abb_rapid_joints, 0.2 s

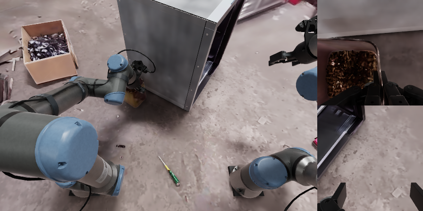R joints -72 -54 -112 -77 82 14, 373 -445 430, 47 0 -88, 1 -100 0, 88. L joints -98 -89 -129 -35 81 26, 446 145 146, 27 -20 -94, -59 -81 1, 4. Camera -143 47 938, 53 -1 -85, 0 -100 1
T_ROB_R: MoveAbsJ [-72.5,-54.1,-111.6,-77.4,82.1,14.2], vmax, fine, tool0;
T_ROB_R: g_MoveTo 87.6;
T_ROB_L: MoveAbsJ [-98.1,-88.8,-128.6,-35.3,80.6,25.9], vmax, fine, tool0;
T_ROB_L: g_MoveTo 4.4;

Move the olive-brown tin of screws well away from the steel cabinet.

T_ROB_L: MoveAbsJ [-97.8,-86.7,-128.1,-37.2,80.5,26.1], vmax, fine, tool0;
T_ROB_L: g_MoveTo 0.4;
